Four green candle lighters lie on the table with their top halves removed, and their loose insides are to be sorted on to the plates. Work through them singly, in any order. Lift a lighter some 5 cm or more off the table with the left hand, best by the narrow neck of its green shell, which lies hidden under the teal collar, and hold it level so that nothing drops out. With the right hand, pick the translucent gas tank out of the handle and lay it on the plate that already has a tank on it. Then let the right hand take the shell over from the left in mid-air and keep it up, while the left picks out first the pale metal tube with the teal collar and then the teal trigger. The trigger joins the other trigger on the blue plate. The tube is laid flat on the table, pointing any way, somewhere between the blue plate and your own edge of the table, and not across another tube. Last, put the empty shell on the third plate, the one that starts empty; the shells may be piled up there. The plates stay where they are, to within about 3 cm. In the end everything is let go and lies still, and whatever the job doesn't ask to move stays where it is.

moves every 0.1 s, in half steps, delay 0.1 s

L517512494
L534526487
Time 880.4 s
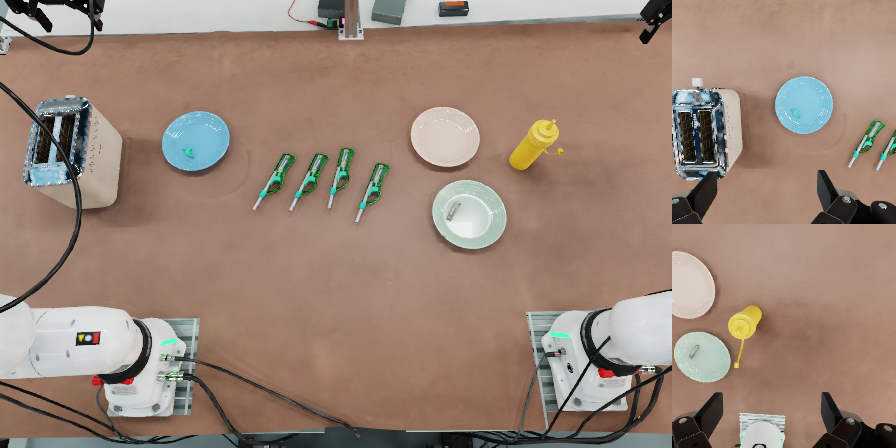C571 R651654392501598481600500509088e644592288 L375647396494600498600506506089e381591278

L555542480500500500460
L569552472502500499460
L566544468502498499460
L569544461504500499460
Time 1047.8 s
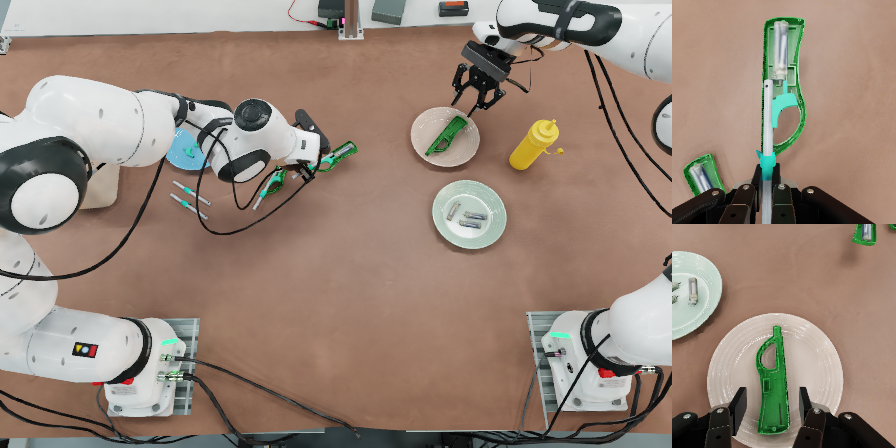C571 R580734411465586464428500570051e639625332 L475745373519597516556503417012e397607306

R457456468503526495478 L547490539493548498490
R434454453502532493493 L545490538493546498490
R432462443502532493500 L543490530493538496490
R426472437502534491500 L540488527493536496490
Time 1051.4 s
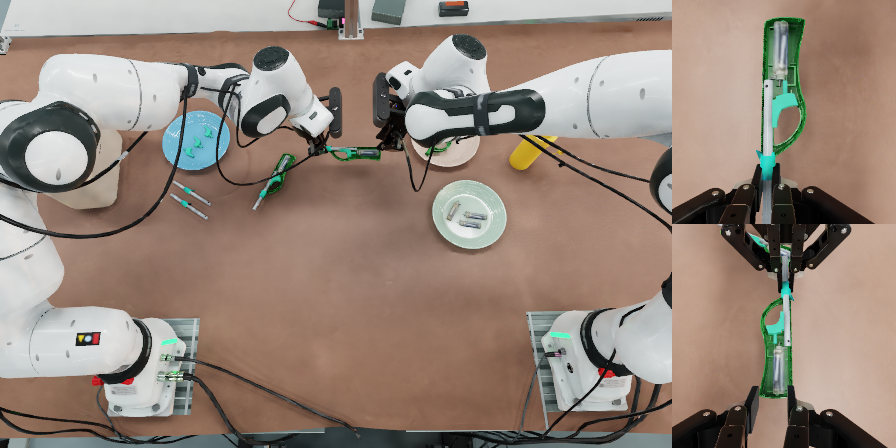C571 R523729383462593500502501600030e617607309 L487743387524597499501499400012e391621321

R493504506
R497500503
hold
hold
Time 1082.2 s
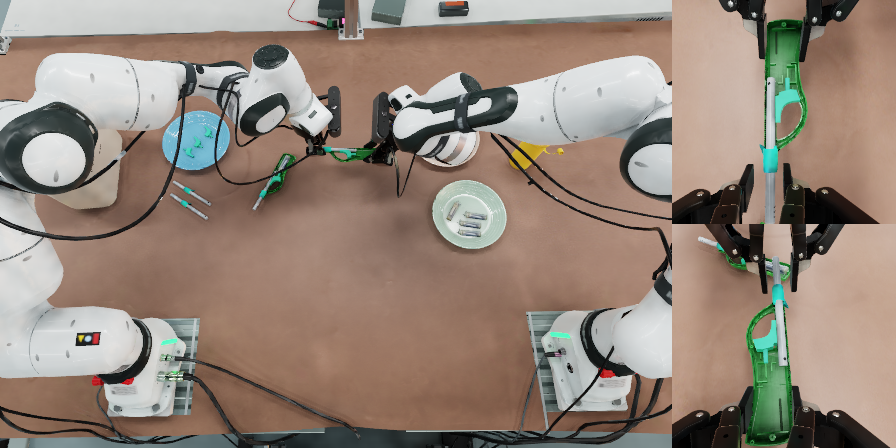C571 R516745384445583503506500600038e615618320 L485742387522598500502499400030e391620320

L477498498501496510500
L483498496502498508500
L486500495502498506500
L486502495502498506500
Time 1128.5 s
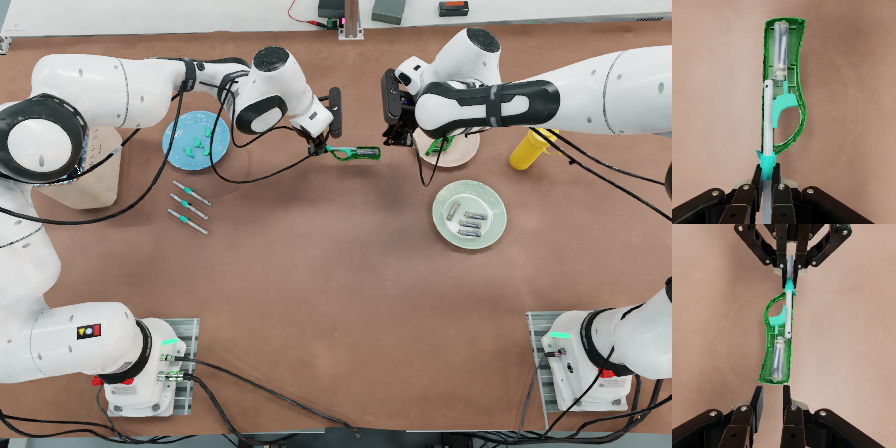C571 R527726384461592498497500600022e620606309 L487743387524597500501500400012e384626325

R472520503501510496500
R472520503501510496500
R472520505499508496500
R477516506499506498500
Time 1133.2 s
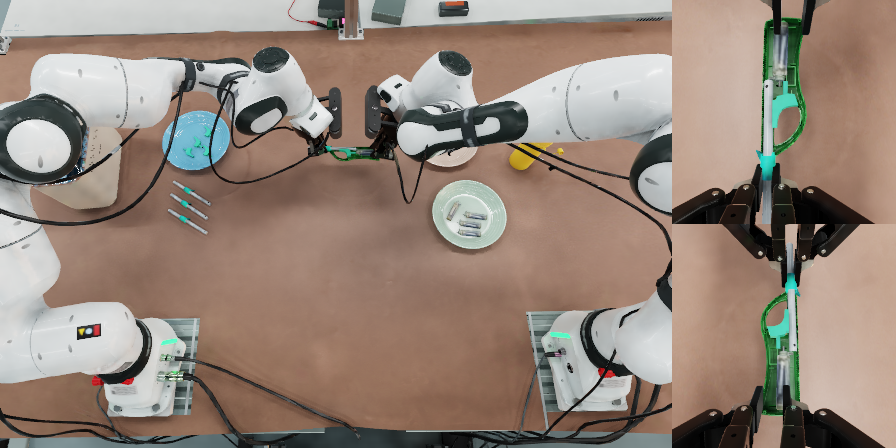C571 R520738382463593500502501600022e614612314 L487743387524597500501500400012e384626325

R478524518
R478520518
R478516518
R478514518
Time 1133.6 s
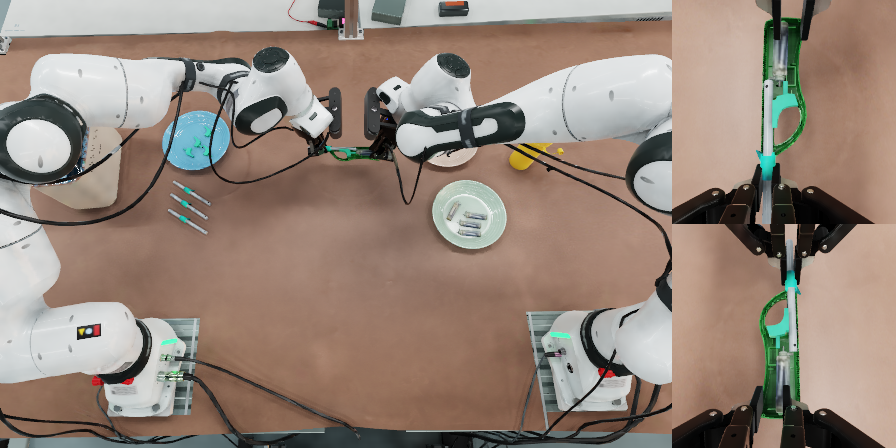C571 R520739382463593500502501600022e614613314 L487743387524597500501500400012e384626325

R480514518
R481516515
R488514511
R494508508
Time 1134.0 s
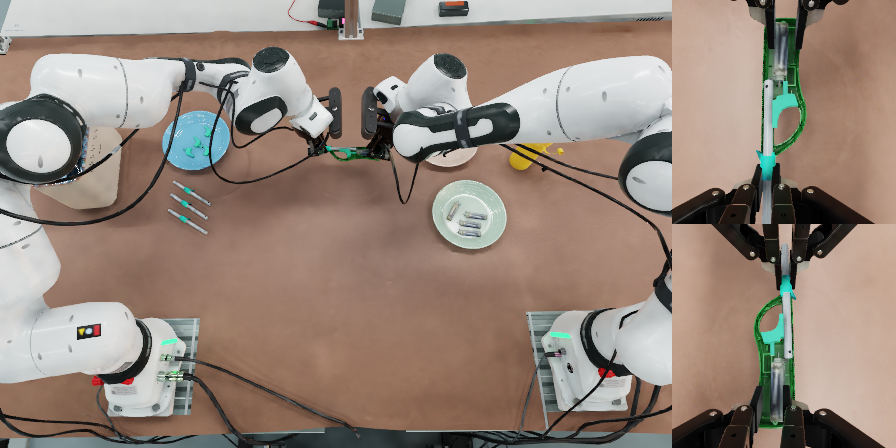C571 R518740383463593501502500600022e612614315 L486743387524597500501500400012e384626325

R499502502
hold
R503496497
R505496497
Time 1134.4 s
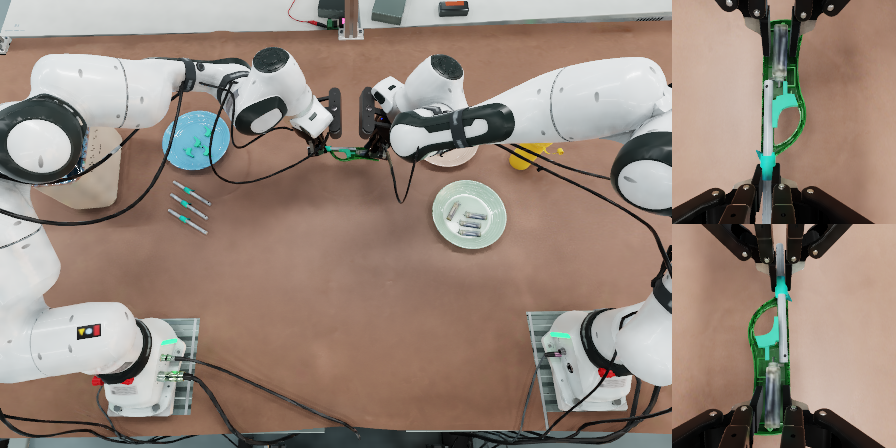C571 R517741385462593501502500600022e611616316 L487743387524597501501500400012e384626325

R505496497
R505496497
R505496497
R505496497
R505496497
R505496497
R505496497
R505496497
R505498497
R505498495
R505500495
R503500497
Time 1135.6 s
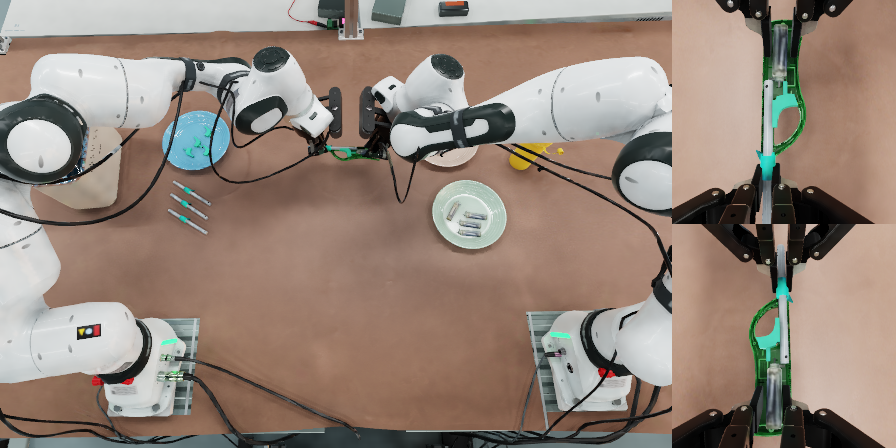C571 R517741384462593501502500600022e611616316 L487742387524597501501500400012e384626325

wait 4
R501502502
R501502504
R499500504
R500500506
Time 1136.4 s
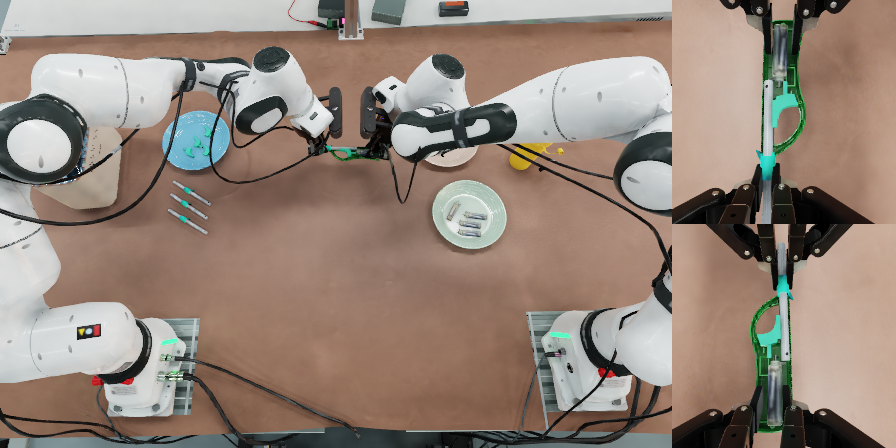C571 R518741384463593501502500600022e612615316 L487742387524597501501500400012e384626325

R498500507
R497502505
R495502505
R495504505
R495504505
R495504505
R495504505
R495504505
R495504505
R495504505
R495504505
R495504505
R495504505
R495502505
R493502506
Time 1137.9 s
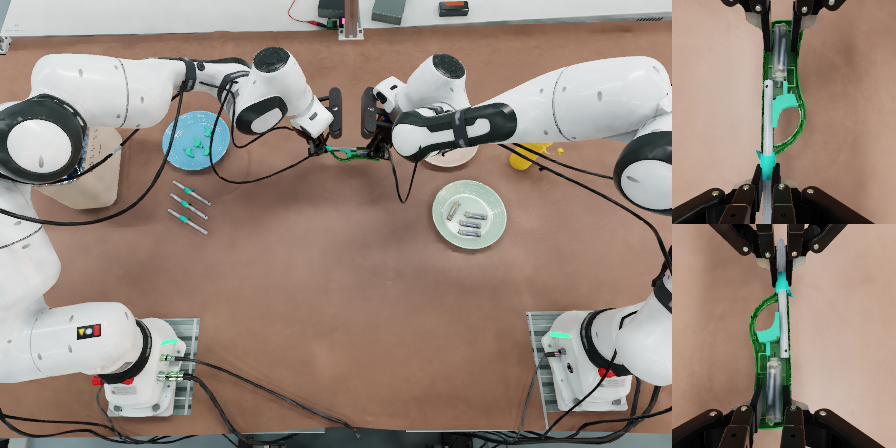C571 R518742384463593501502500600022e612615316 L487743387524597500501500400012e384626325

R493500506
R495500503
hold
hold
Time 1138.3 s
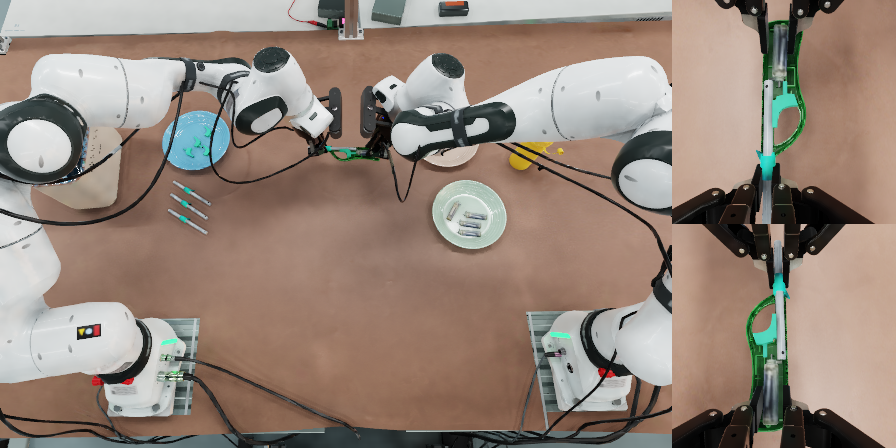C571 R517742385463593501503500600022e612616316 L487743387524597500501500400012e384626325

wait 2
R499500498500500500493
R499500498500500500493
R499500498500500500493
hold
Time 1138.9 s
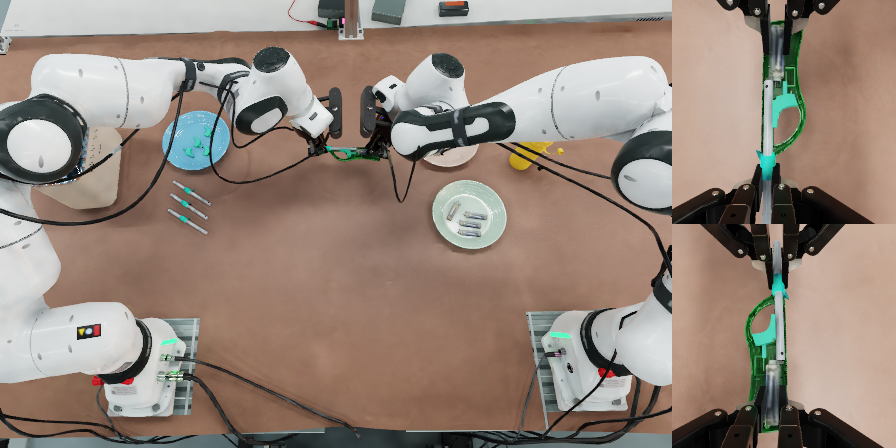C571 R517742385463593501503500600015e612616316 L487743387524597500501500400012e384626325

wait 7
R499502498
hold
hold
hold
hold
R500500500500500500485
R500500500500500500485
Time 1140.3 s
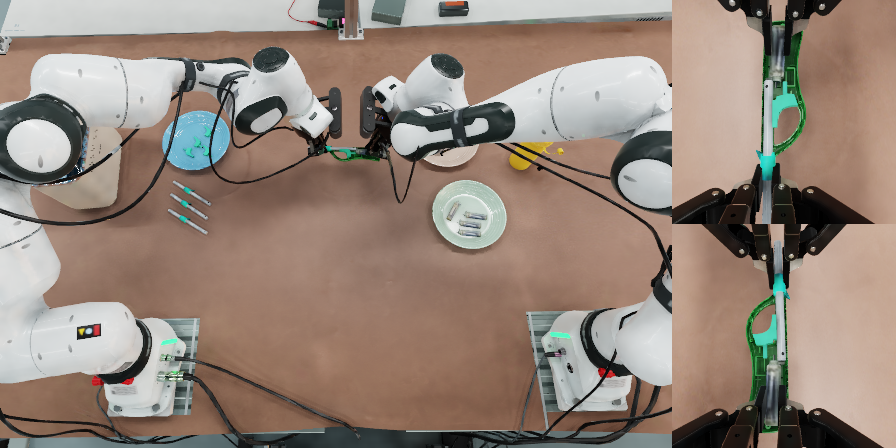C571 R517742385463593501503500600015e611616316 L487743387524597500501500400012e384626325

R500500500500500500485
R500500500500500500486
R500500500500500500486
R500500500500500500486
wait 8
R508488498
R514476496
R532460489
R551444483
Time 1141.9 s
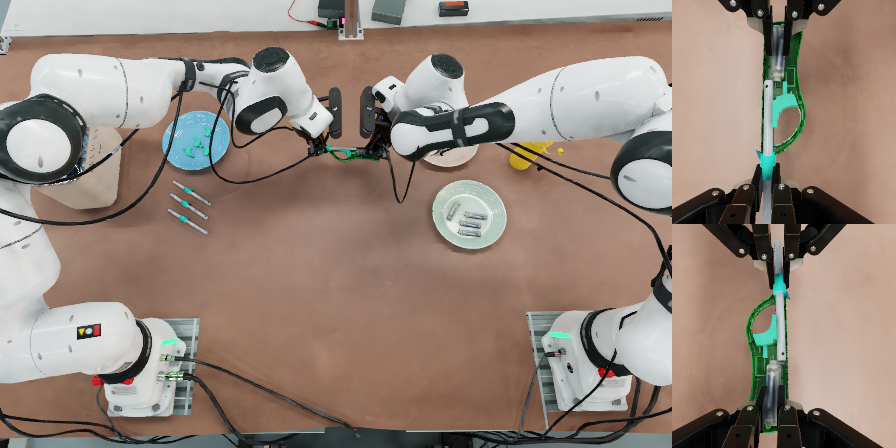C571 R517742385463593501502500600013e612616316 L487743387524597500501500400012e384626325

R577436472
R597436458
R600444455498502499490 L496504501
R605456450498504499490 L496504501
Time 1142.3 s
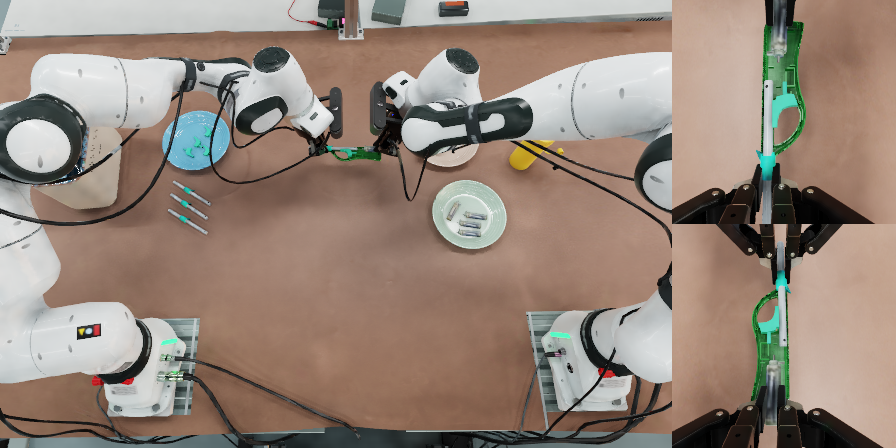C571 R524736384462593502502499600013e616610313 L487742387524597500501500400012e384626325

R604464446498506499490 L496504501
R605470444498508499490 L496504501
R585474453500506500490 L496504501
R587480455500506500490
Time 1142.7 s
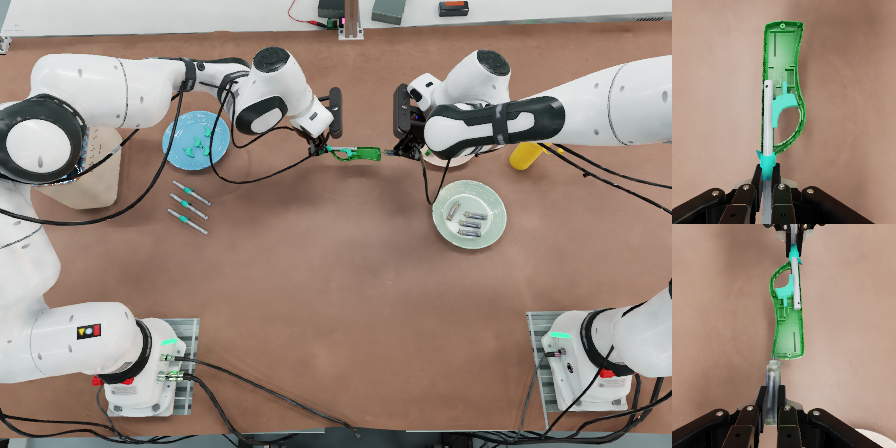C571 R538732378463593502505500600013e623602305 L487743387524597500501500400012e384626325

R591482454500506500490
R601486451500508500490
R585486461500506500490
R586490459501506498490
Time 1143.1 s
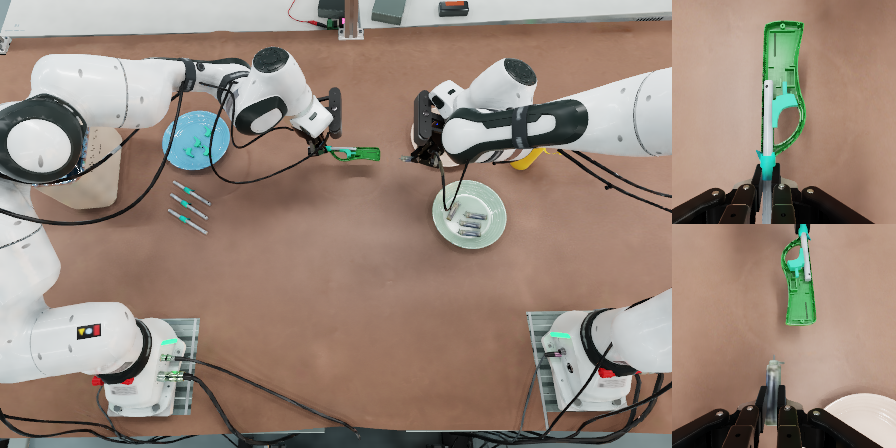C571 R548732373462593502507501600013e627598300 L487743387524597500501500400012e384626325

R588494458502506499490
R598498454502508499490
R583496460502506499490
R587500461501506498490
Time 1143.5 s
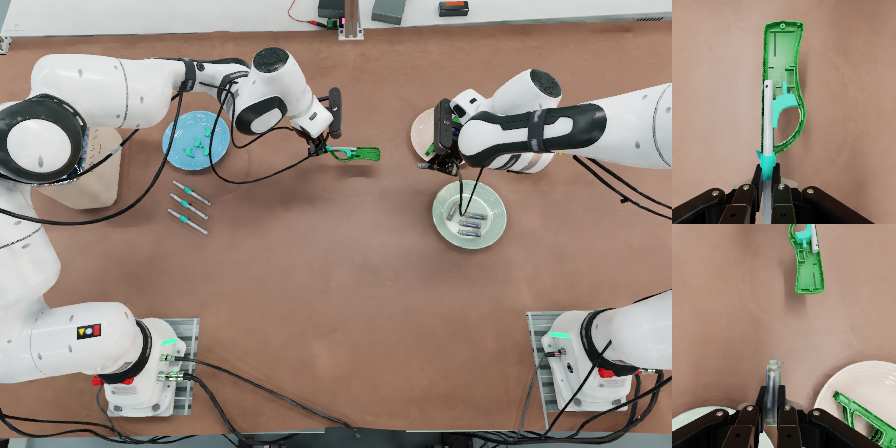C571 R560733368463593503509501600013e630595294 L487743387524597500501500400012e384626325

R586504459502508499490
R594510457500508500490
R577506463502506499490
R578514465501506498490
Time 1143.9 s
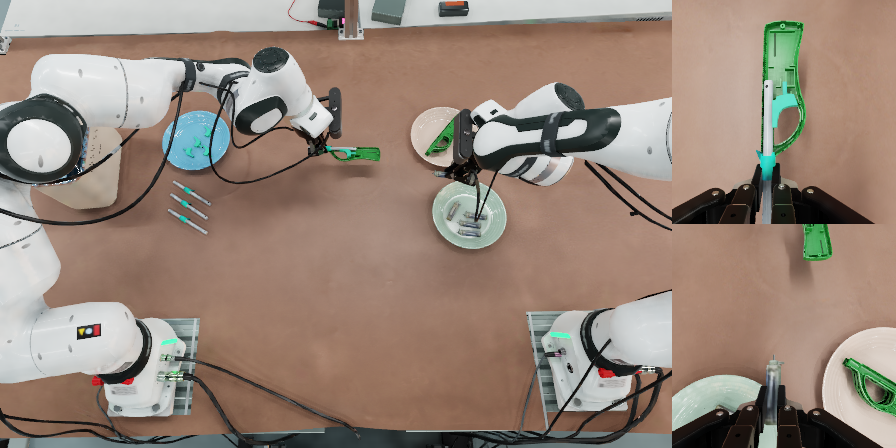C571 R569736364463593504511501599013e631593290 L487743387524597500501500400012e384626325

R578520465502508499490
R583530462502508499490
R569522470500506500490
R565530473
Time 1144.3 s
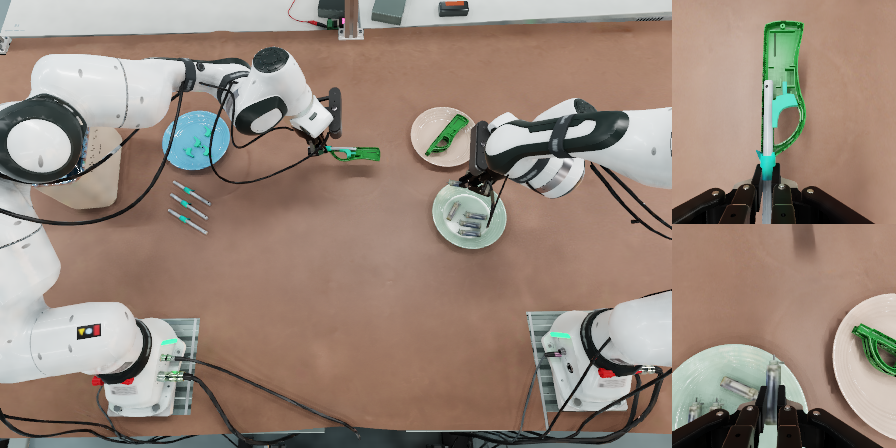C571 R579741359463593505514501599013e632592288 L487743387524597500501500400012e384626325

R559540474
R552540478502504499490
R545554482
R533564485
